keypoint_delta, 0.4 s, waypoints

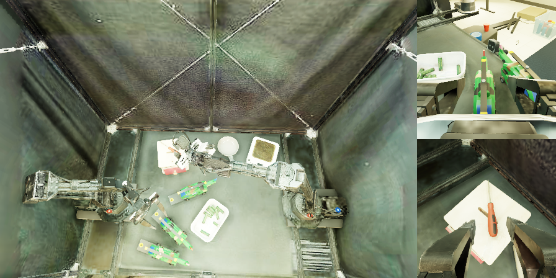R -141 1015 433, -67 55 50, 59 -2 80, 39. L -212 1085 121, 68 44 -59, -67 2 -75, 62. Camera 1244, 0 90 43, 100 0 0

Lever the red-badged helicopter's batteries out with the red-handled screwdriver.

R502489500494495497499497504 L504497501500501498504501506
